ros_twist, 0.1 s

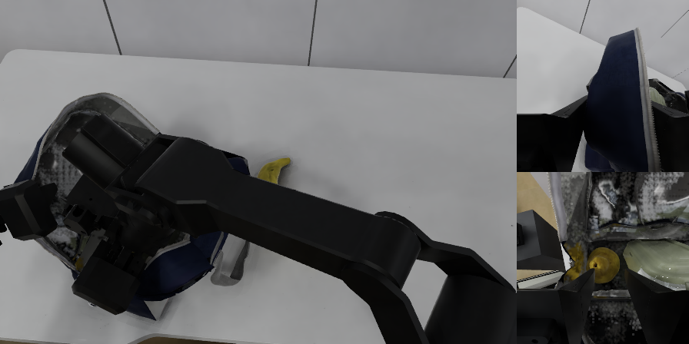R 225 138 124, 12 47 -88, 96 -29 -2, 36. L 270 258 167, 82 -30 -48, -5 -89 46, 50. Camera -32 -49 673, 57 3 -82, 6 -100 0

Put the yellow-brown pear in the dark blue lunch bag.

right_twist: {linear: {x: -0.004, y: -0.004, z: 0.132}, angular: {x: -0.01, y: -0.09, z: 0.23}}
right_gripper: {position: 0.037}
left_twist: {linear: {x: 0.003, y: -0.001, z: 0.015}, angular: {x: -0.03, y: -0.08, z: -0.11}}
left_gripper: {position: 0.043}
